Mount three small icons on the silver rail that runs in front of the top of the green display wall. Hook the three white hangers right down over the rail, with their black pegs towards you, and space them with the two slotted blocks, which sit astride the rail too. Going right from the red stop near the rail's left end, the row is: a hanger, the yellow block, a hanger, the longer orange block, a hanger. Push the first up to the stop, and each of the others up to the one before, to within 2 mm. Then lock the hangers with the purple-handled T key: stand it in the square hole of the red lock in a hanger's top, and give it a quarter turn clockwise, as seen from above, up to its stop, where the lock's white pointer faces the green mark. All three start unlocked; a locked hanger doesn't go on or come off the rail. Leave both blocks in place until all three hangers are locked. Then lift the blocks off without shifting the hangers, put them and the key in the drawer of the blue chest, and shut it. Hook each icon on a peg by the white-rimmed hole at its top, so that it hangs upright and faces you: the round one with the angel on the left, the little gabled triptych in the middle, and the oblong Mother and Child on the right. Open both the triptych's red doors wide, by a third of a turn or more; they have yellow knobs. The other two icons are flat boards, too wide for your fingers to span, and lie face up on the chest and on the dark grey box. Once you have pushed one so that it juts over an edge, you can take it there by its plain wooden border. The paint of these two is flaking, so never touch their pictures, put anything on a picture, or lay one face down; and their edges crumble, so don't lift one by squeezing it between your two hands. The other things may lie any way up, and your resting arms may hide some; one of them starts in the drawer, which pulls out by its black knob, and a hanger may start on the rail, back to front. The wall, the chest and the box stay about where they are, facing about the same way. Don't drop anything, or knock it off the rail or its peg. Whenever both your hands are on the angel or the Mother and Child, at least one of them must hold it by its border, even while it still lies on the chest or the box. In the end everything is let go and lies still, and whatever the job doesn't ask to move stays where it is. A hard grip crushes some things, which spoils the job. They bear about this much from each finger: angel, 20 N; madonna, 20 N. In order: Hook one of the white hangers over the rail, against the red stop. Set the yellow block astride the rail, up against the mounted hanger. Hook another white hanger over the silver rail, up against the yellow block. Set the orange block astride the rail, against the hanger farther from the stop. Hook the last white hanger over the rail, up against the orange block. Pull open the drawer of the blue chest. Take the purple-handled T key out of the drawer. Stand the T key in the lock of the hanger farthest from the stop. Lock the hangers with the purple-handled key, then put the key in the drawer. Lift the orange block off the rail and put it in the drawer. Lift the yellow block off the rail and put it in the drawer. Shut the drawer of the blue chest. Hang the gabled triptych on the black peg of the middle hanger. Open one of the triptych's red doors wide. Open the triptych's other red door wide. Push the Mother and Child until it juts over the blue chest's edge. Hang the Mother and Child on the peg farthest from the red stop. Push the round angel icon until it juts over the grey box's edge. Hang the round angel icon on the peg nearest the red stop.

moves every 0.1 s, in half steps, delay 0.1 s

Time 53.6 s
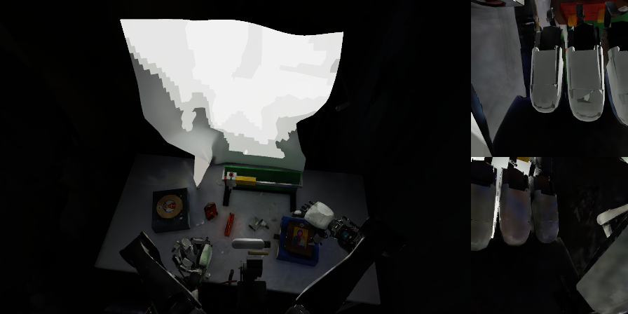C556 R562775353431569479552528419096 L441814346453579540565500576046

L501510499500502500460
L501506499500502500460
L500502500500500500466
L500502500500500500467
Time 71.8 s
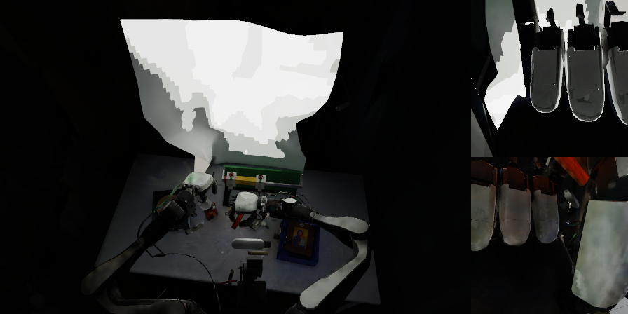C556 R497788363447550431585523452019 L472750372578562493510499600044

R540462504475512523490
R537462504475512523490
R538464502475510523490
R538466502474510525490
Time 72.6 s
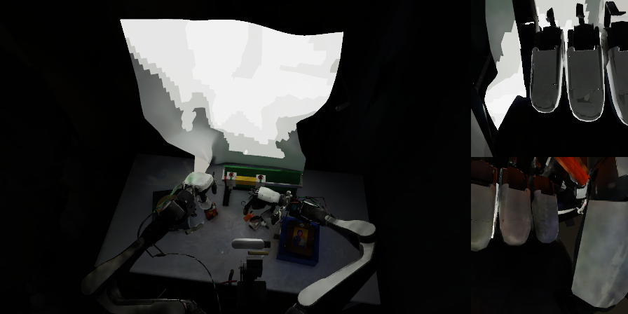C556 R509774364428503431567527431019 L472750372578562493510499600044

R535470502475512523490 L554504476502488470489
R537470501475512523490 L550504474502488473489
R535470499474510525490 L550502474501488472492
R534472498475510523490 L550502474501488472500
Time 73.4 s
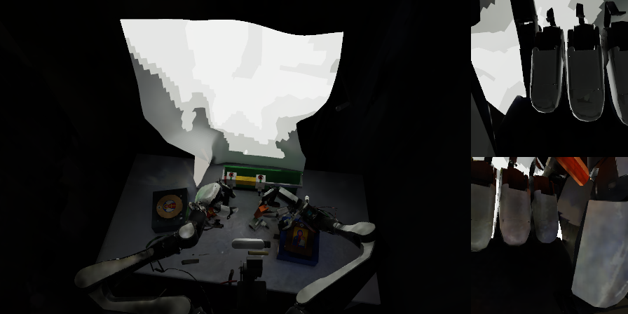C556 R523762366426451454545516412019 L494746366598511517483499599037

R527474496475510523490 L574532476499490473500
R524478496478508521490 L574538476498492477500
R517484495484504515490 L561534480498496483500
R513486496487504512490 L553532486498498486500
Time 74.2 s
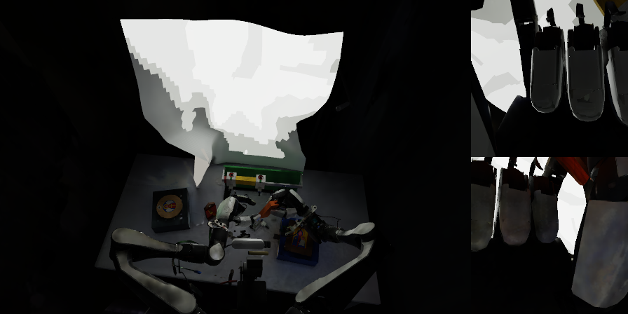C556 R530756366436427475534502406019 L513753362594483529472505596037

R506492497494502506490 L517512498
R507490499493502507490 L510508499
R511488500491504511490 L504504499
R513488499490504512490
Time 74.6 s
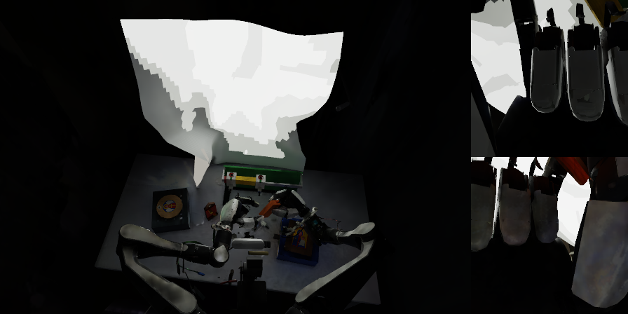C556 R531754367440422482531498405019 L516755361594481529471507596037

R511488497487504512490
R507490499491504508490
R503494497
R500496497
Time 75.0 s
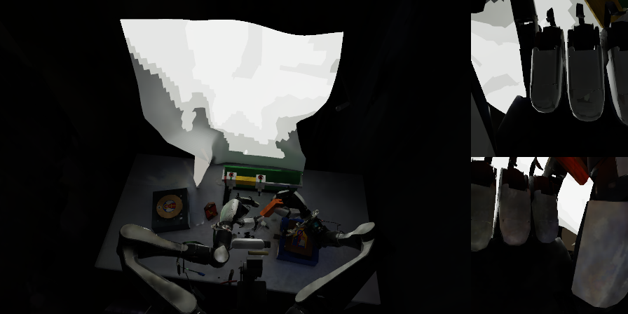C556 R533753367445417489529494404019 L516755361594481530471507596037

R501496499
R501496499
R501496499
hold
hold
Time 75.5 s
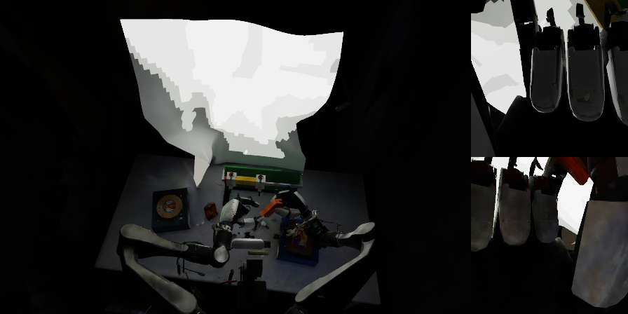C556 R533752367445417489529494404019 L516755361594481530471507596037

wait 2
L504508507
L508518512503498497500
L517522512
L522524506
L525518503
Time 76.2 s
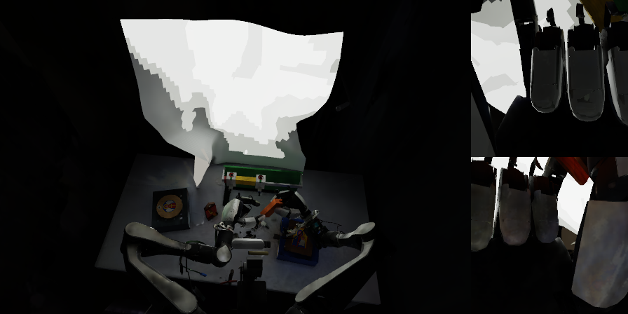C556 R533752367445417489529494404019 L518758363593479531470506595037

L517510500
L513508502
L511508503
L514508503
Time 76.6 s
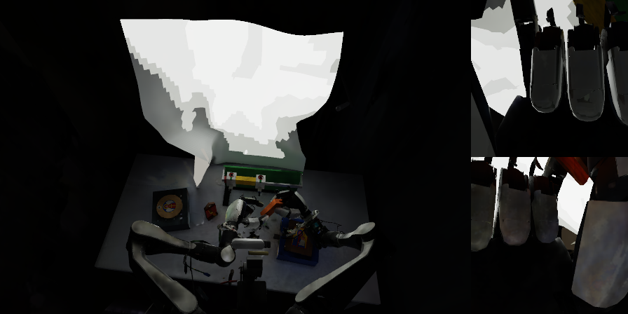C556 R533752367445417489529494404019 L521760364593479530470506595037

L516508502
L514510500
L510508502
L506504500500502500465
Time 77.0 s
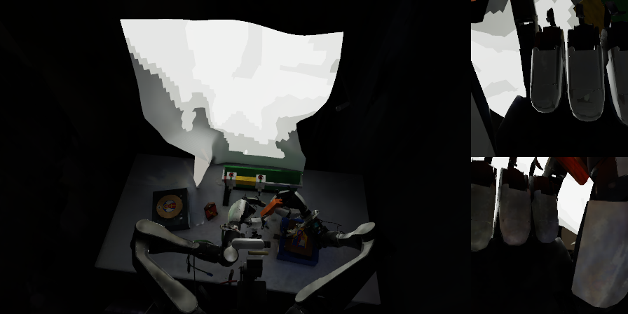C556 R533752367445417489529494404019 L523761364593479530470506595037

L503502500500500500465
L500502500499500501479
L499500501499500501485
L499500501500500500485
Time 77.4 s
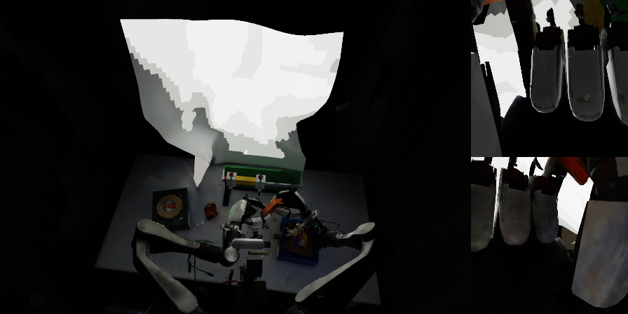C556 R533752367445417489528494404019 L524762364593479530471506595018

L500502500500500500485
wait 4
R500500500499500501517
R500500500499500501517
R499500499500500500513
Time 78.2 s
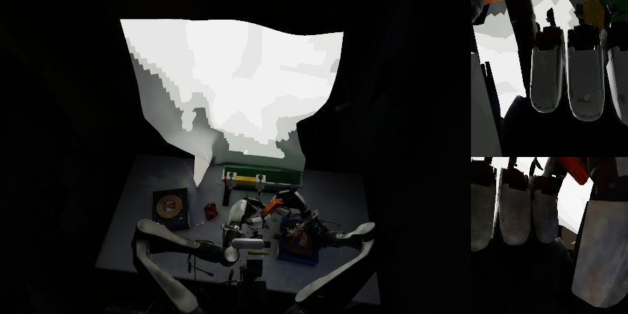C556 R533752367446417489528494404020 L524762364593479530471506595018

R499502499499500499508
R500502500499500499506
R500502500500500500505
R500502500500500500505
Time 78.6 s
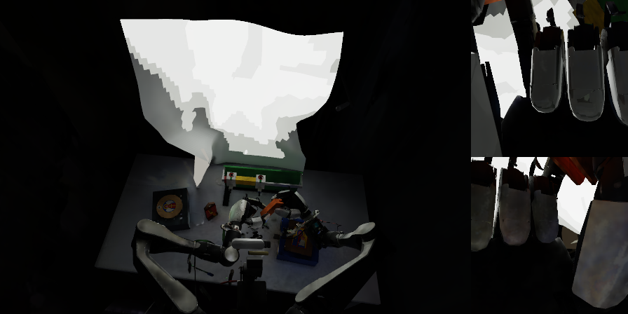C556 R533752367446417489528494404025 L524762364593479530471506595018

R499502501500500500505
R500500500500500500505
R500500500500500500505
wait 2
R520504506 L505496528500506514490
R538508511 L510494557499510528490
R553510513 L514482575499512531490
R558508508 L508476586501508530490
R565506493 L499476589504502527490
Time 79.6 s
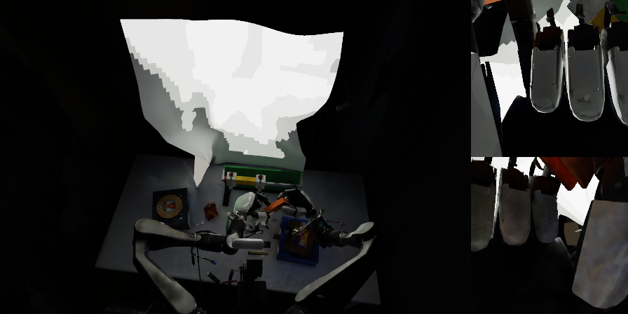C556 R541753370446416492527492404027 L529763369599500516484504599018

R573502481504496496500 L489476593504496524490
R560500476504494496500 L478480587505490520490
R532496481506496497500 L471480600505488523490
R509494483506494500500 L465486611506488533490
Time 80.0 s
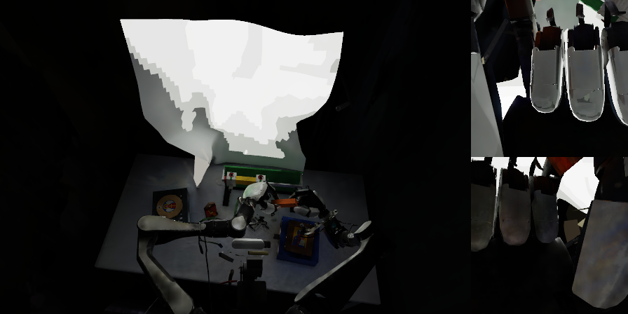C556 R553755370445417493525491404029 L536761374599516502497502600019

R496492479504492502500 L463488615506488536490
R491490470506486503500 L463490615506486536490
R485490461507482504500 L462494614508486537490
R479486451510478504500 L459498608506486536490
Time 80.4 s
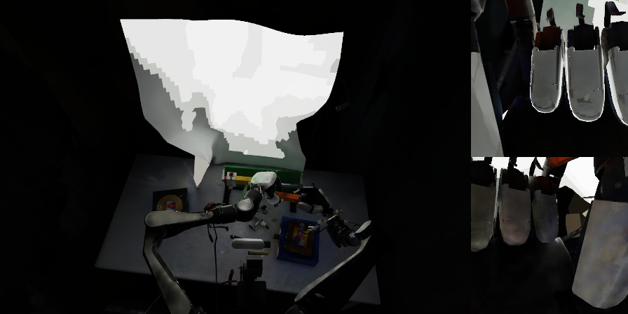C556 R557756375442419501517487402030 L539761382592538492508501600019

R475478441514476509500 L455494595506482524490
R472470433520474512500 L455494589509482521490
R471466429521472513500 L451498588512484527490
R469464424522470515500 L453500587511484526490
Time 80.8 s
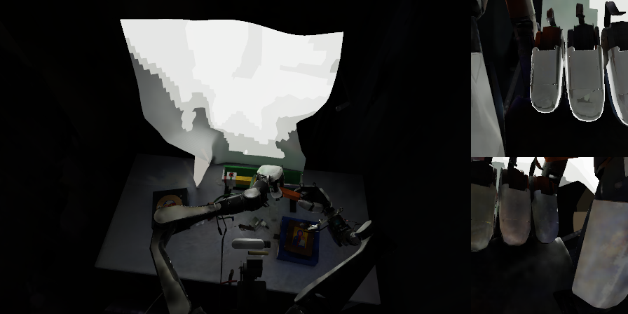C556 R558759378439421508513481403031 L541762388584552487513503599019

R469454419526470516500 L451494579511482517490
R468448414531468518500 L450494575511482517490
R465446411532466519500 L447498575512486522490
R467442410533466521500 L449502577512486524490
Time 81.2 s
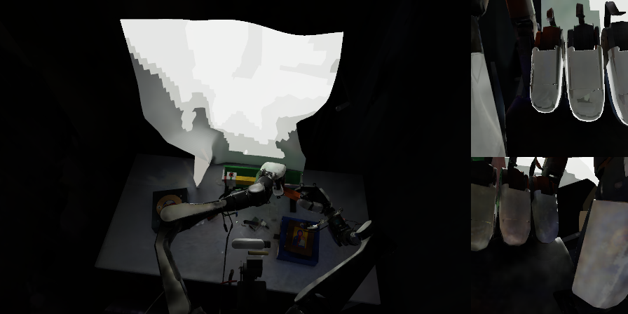C556 R558761380438422512511476403031 L542764390579560485516504599020

R467436407536464521500 L449502577512486524490
R466430403539464524500 L449498571512484519490
R466422400543464525500 L447492567511482512490
R466418400545462527500 L448490564511482509490
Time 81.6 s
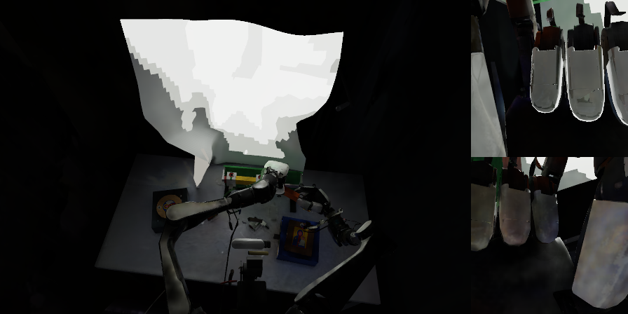C556 R559764381437425517509471405031 L542766392572567483519505598020

R466416397546462528500 L446488562513482507490
R466416397547462527500 L446488562513482507490
R466416397547462527500 L446488562513482507490
R466416397547462527500 L445488564513482507490
R466416397547462527500 L446488562513482507490
R466416397547462527500 L446488562513482507490
R466416397547462527500 L445470564513476507490
R466416397547462527500 L445452564514472506490
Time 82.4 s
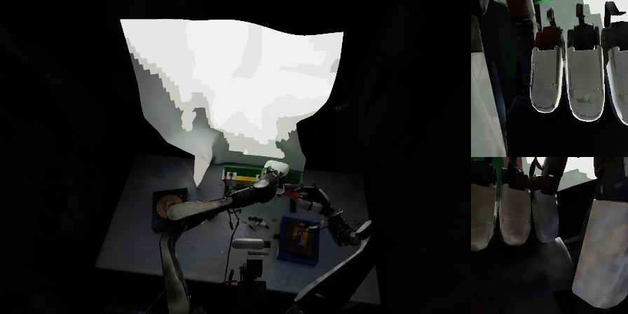C556 R559764381437424517509471405031 L542766392572568483518506598020

R466418400546464525500 L443450568515460505490
R466426400543464525500 L440454574518448505490
R463436400539462521500 L436470580520444506490
R461438399539462521500 L431476590525442509490
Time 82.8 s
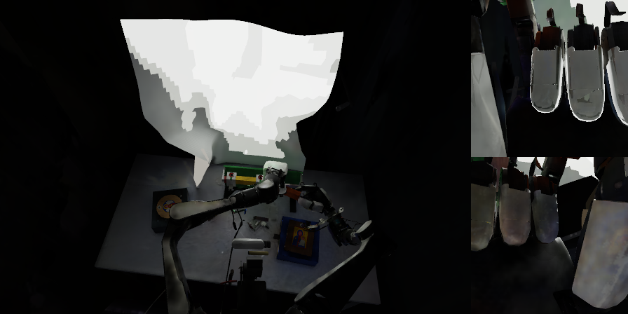C556 R559761381438422514509475404032 L542763391573567489505510599020

R461438401538462519500 L431482593525438506490
R461438401539462521500 L431488596527434508490
R461438401539462521500 L430494597527428508490
R461438401538462522500 L428498599527422508490
R463438400536462521500 L427504600527416508490
R461438401538462522500 L427506600527416508490
R461438401538462522500 L427506600527416508490
R461438401538462522500 L427506600527416508490
R461438401538462522500 L427506600527416508490
R461438401536462521500 L427506600527416508490
R461438401536462521500 L427506600527416508490
R461438401536462521500 L427506600527416508490
R461438401536462521500 L427506600527416508490
R461438401536462521500 L427506600527416508490
R461438401536462521500 L423484601528410506490
R461438401536462521500 L420464604531406506490
R461438401536462521500 L415472608531402506490
R461438401536462521500 L415470608531402506490
R461438401536462521500 L415472608531402506490
R461438401538462522500 L415472608531402506490
R461438401536462521500 L415470608531402506490
R461438401536462521500 L415470608531402506490
R463438403536462521500 L415470608531402506490
R463438403536462521500 L415470608531402506490
R463438403536462521500 L415472608531402506490
R463438403536462521500 L415470608531402506490
R463438403536462521500 L412478611532398505490
R463438403536462521500 L411478612532398505490
R463438403536462521500 L411478612532398505490
R463438403536462521500 L411478612532398505490
R463438403536462521500 L411478612532398505490
R463438403536462521500 L411478612532398505490
R463438403536462521500 L411478612532398505490
R463438403536462521500 L411478612532398505490
R463438403536462521500 L411478612532398505490
R463438403536462521500 L411478612532398505490
R463438403536462521500 L411478612532398505490
R463438403536462521500 L411478612532398505490
R463438403538462522500 L411478612532398505490
R463438403536462521500 L411478612532398505490
R463438403536462521500 L500500500500500500490
R463438403536462521500
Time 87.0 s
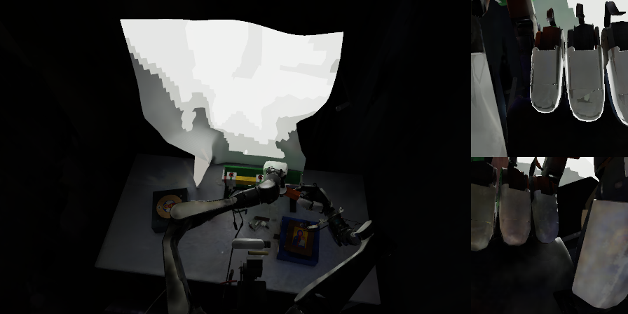C556 R559761381438423514510475404032 L542763391573567490504510599020

R464438404538464522500 L493496510
R467434413538468522500 L495490518506496497490
R468434414538468522500 L495490518506496497490
R470432416538470522500 L495488518507496496490
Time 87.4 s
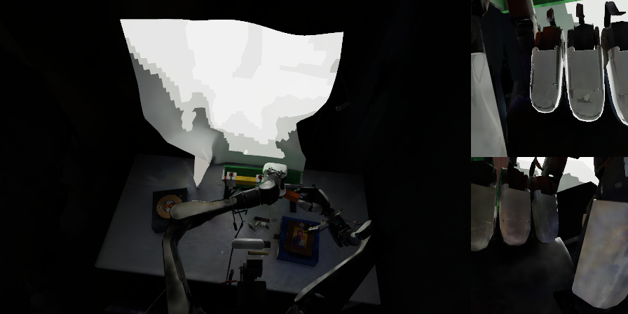C556 R558762379437423513512474404032 L541763389572569489504512599020

R470432416538470522500 L494488517507498496490
R471434417538470522500 L492488518507498496490
R472434419536472524500 L492488518506496497490
R472436422535472522500 L492490518506496497490
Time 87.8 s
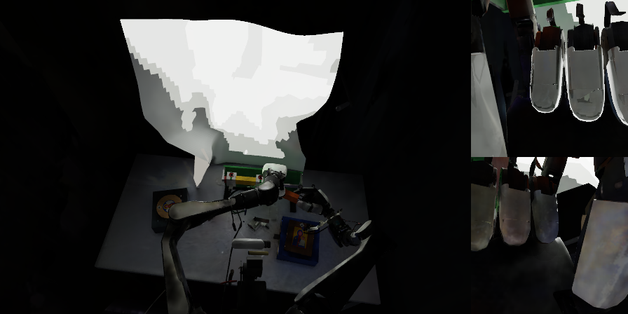C556 R558762378437423511513475404032 L540763388572569489504512599020

R472438422535472522500 L494490517506496497490
R474438423535472522500 L492490518506496497490
R474440423533474521500 L491490517506496497490
R475440424533474521500 L491490517506496497490
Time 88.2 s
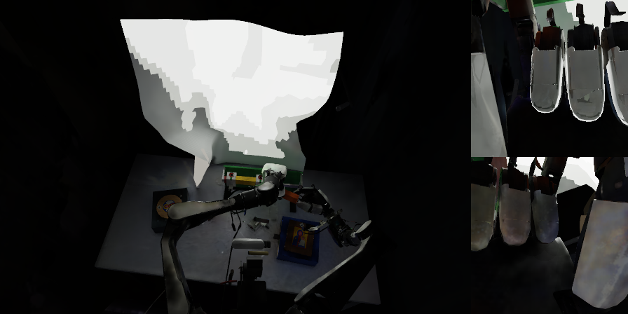C556 R557762377437423509515476404032 L540762387572569489504512599020

R475442427532474522500 L492492518506496497490
R475444427531474521500 L494494520506496497490
R475446430529474519500 L494494522506496497490
R475446430529474519500 L494494522506496497490
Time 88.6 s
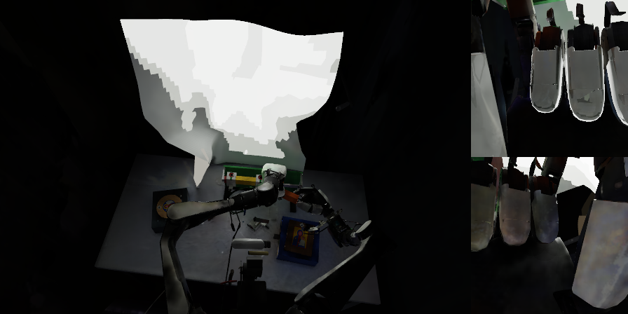C556 R557761377438422508515478404032 L540762387572568489505511599020

R479452437528476518528 L494494522506494497490
R483456444524478516528 L494494522504494499490
R487462452521480513521 L494494520504496499490
R490470460517484509512 L497496517
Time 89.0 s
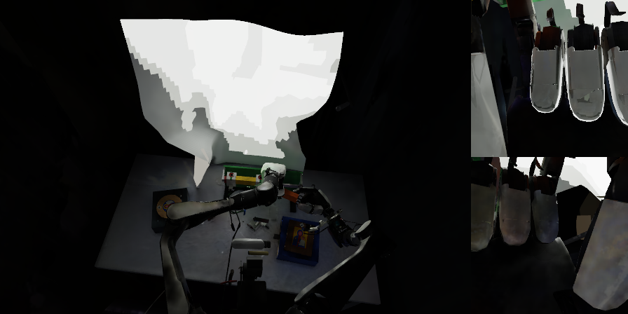C556 R557760376439421506516480403048 L539761388573568490504511599020

R491478470513486507508 L497500514
R492486477508488506505 L494502514
R508488473508488506500 L493502515
R522492468507488504500 L493504513
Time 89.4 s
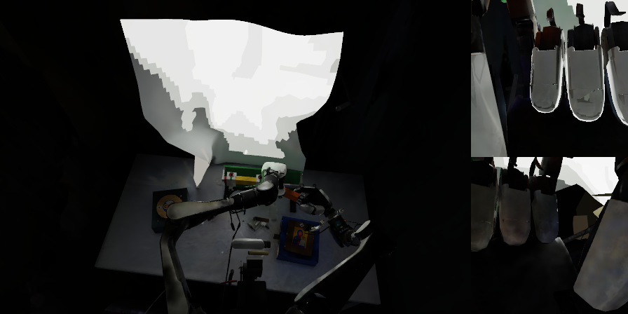C556 R559759376439421504517482403055 L540760388574567490505510599020

R532496467506490503500 L490504515503496503490
R533498468506492503500 L480504522504494504490
R529498472504494502500 L477500522504492504490
R513498479504494502500 L477498522503492503490
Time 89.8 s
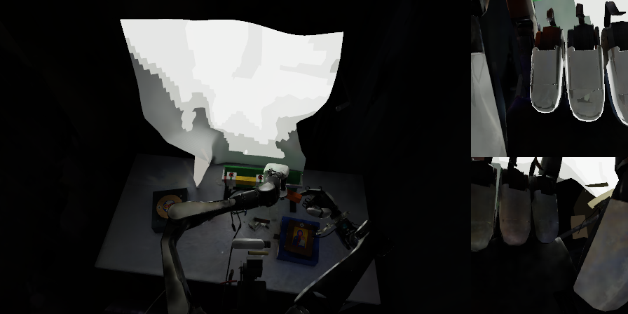C556 R565759372441419500521484403056 L542761388573567489506509599020

R512502486 L487500510
R516504493 L514500486497504497490
R517504495 L523498481499508496490
R516502496 L519498485500506497490
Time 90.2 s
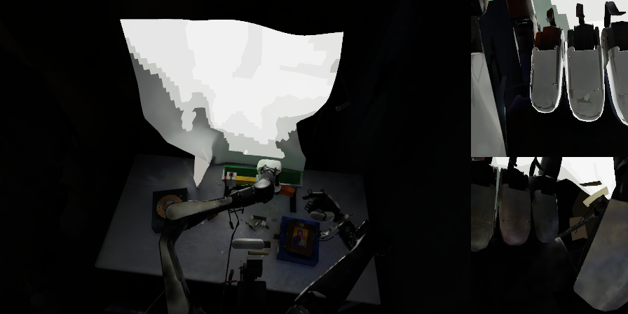C556 R567759368442419498524485404056 L536761392573568494500509600020

R516504496 L509498492
R516504496
R513502496
R509502497
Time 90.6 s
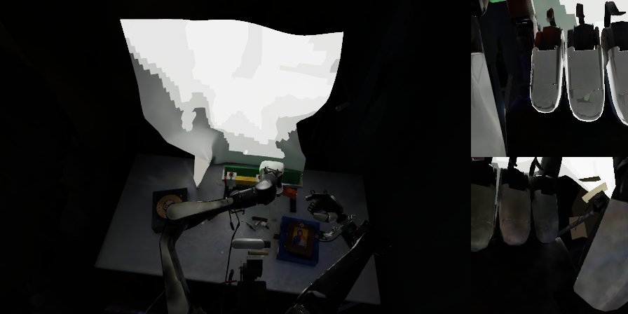C556 R570760368442419498524485404056 L538761391573568493502509600020

hold
hold
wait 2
L492494521504486502490
L486488538508476500490
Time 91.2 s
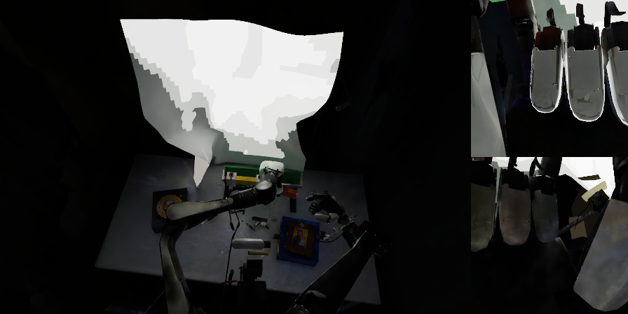C556 R571760367442419498524485404056 L538761391573568493502509600020

L489490529507482502490
L491494525504484502490
L494498525506482500490
L492498527507482502490
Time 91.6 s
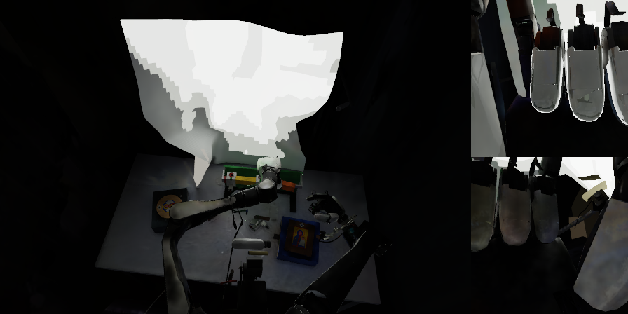C556 R571760367442419498523486404056 L536759397573568507487504599020

L494500517504486502490
L497508511501488501490
L500512511503490500490
L498514513504488502490
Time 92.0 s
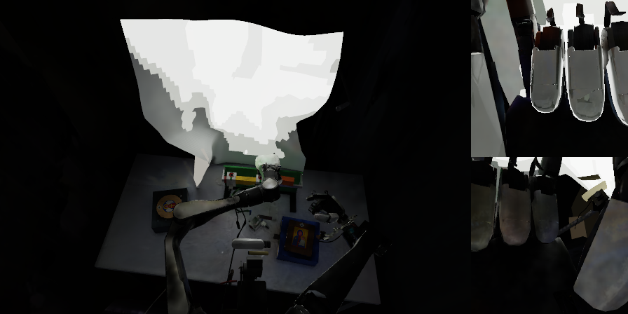C556 R571760367442419498523486404056 L535758400572567517478500597020

L497516511503488503490
L498516510503488503490
L498512507501492501490
L500508503
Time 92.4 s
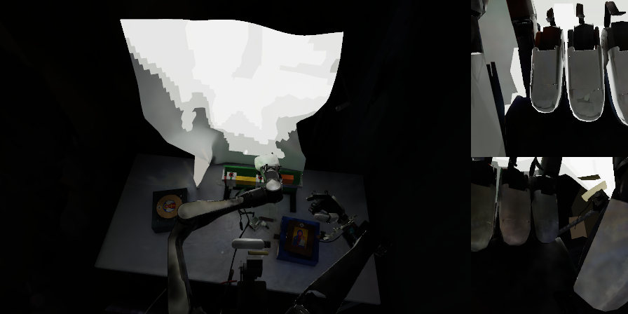C556 R571760367442419498523486404056 L535761403571567524470498595020

L499506501
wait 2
L497502500
L494502497496500498490
L492502497
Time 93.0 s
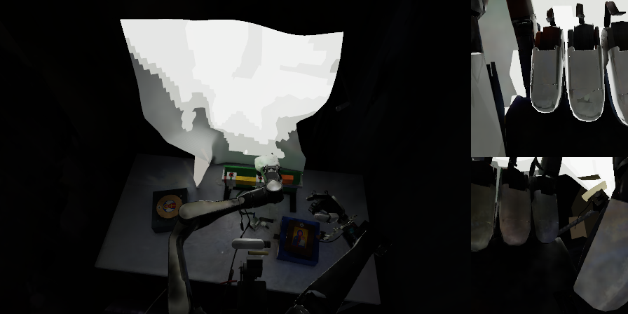C556 R571760367442419498523486404056 L535761402570567524469498595020

L490500496494500500490
L490506501
L493516501
L496524501
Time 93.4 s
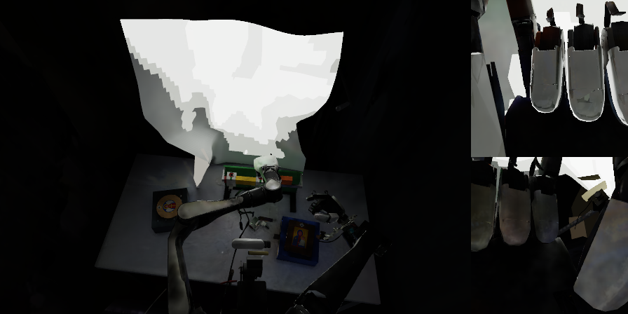C556 R571760367442419498523486404056 L534762402570567522469501595020

L494528500
L494518500
L494516500
L496514501
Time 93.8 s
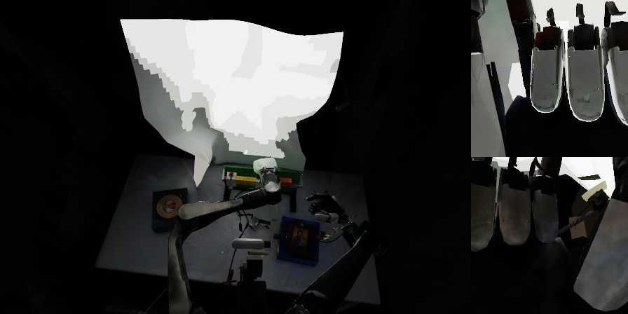C556 R571760367442419498523486404056 L534766402570568522469501595020

L496516501
L496518501
L494520500
L494518500
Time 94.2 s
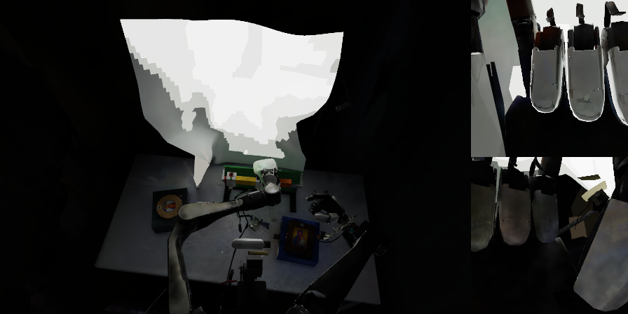C556 R571760367442419498523486404056 L534768402571567522470500595020

L496514501
L496508501
L497504500
hold
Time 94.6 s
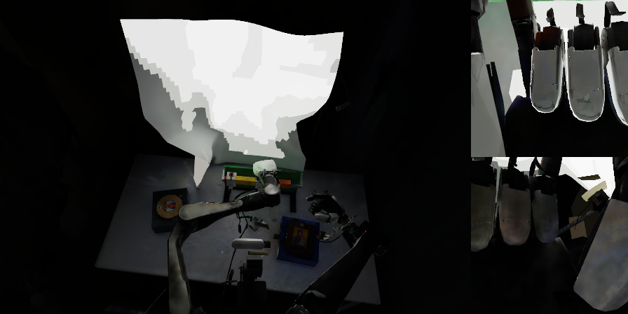C556 R571760367442419498523486404056 L534770402571567522470500595020

hold
L497502500
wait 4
L493502501
L490500501
L484500501
L484500501
L487500501
